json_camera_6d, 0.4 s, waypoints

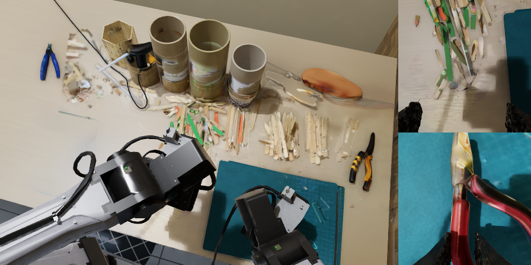R 160 207 736, 21 4 98, 81 55 -20, 22. L -51 99 670, 11 7 99, 94 31 -12, 70. Camera 802, 0 -40 -91
{"right": {"position": [0.160, 0.207, 0.736], "rotation": [0.542, -0.836, -0.087, 0.813, 0.547, -0.197], "gripper": 0.022}, "left": {"position": [-0.051, 0.099, 0.670], "rotation": [0.316, -0.948, 0.027, 0.942, 0.311, -0.125], "gripper": 0.070}}

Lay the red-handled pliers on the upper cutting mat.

{"right": {"position": [0.167, 0.223, 0.746], "rotation": [0.542, -0.836, -0.080, 0.804, 0.544, -0.241], "gripper": 0.000}, "left": {"position": [-0.051, 0.099, 0.670], "rotation": [0.316, -0.948, 0.027, 0.942, 0.311, -0.125], "gripper": 0.070}}
